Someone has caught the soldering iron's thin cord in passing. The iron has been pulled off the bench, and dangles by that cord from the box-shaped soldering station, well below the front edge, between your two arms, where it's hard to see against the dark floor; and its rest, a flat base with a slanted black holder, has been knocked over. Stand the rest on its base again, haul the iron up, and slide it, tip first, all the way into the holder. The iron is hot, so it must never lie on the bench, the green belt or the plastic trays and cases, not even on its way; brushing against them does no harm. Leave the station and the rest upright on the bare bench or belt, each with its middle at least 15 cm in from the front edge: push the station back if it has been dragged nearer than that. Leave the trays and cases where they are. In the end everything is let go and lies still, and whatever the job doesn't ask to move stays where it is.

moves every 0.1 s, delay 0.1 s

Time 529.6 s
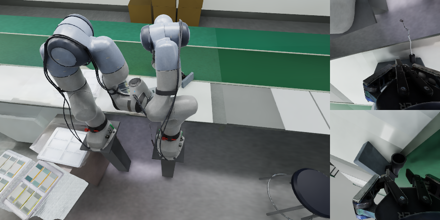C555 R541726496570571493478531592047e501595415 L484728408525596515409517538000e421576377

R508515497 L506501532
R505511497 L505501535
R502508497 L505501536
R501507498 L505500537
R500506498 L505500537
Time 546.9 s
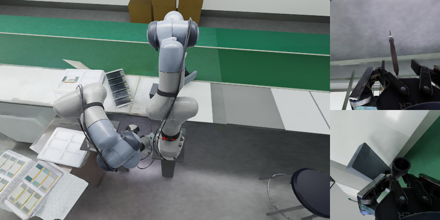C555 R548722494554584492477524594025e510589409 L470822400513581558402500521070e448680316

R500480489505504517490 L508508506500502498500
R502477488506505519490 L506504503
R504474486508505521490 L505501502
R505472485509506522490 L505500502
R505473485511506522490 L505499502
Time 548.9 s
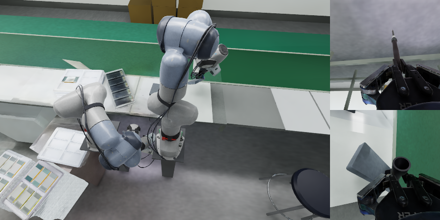C555 R562704476477587543508458590025e520574377 L472825402516580557403502523016e448684318

R505494485517513508490
R504495484517514508490
R503496484517514508490
R502496484518515507490
R502498484518516506490
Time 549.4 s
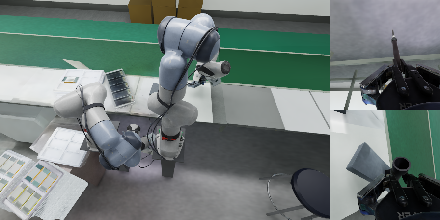C555 R564705470478575563524442578025e521574374 L472825402516580557403502523016e448684318

R502499483518517506490
R502502482517518505490
R503504481517519504490
R504507481516520502490
R504509481515521501490
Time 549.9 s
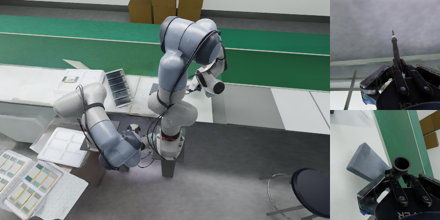C555 R564709464489559580539428558025e522573372 L472825402516580557403502523016e448684318

R504507486511516501490
R504509487508514501490
R506510490506513501490
R507511491505513501490
R507512492504511501490
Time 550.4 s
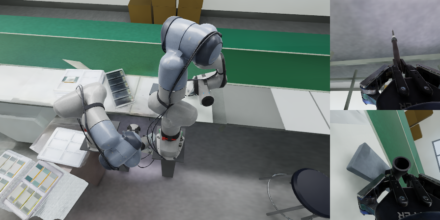C555 R563711459504548587547422541025e522574372 L472825402516580557403502523016e448684318

R507512492504510500490
R507512492503510500490 Le496500497
R507512491503510500490 Le496500496
R506512490502509500490
R505510492502508501490 L498498501
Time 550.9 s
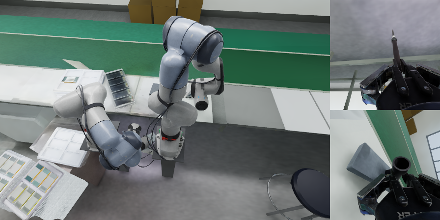C555 R563714457513545589548419534024e524574374 L472825402516581557403503523016e448684318

R506508494501506501490 L498499499
R506506496501505501490 L498500498
R506505497501504501490
R506504497501504501490
R506504497501504502490
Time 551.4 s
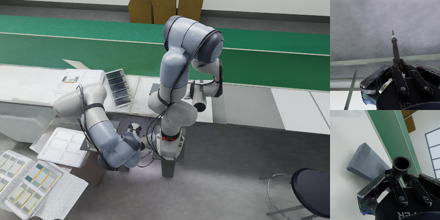C555 R563715456515544588549419532024e525575376 L472825401516581557403503524016e447684317

R505504497501503501490 L500501502
R503504497 L501501502
R501502499 L501501502
hold
hold
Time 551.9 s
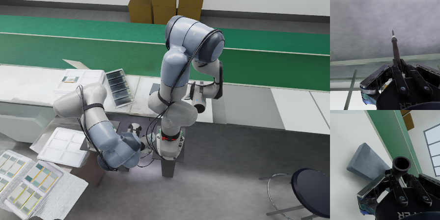C555 R565717455518543588551419530024e526575377 L472824402515580557403502523016e447684317

R500498501
R500498501
hold
hold
hold
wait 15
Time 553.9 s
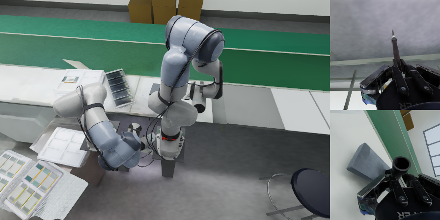C555 R565716455518543588550419530024e526575377 L472825402515580557403502523016e447684317

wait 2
R499504499498500501490
R499507499
R499507499
R499510499
R499513499
R499516499
R499518499
R499521500
R499522501
R500523501
R501524501
R503524502
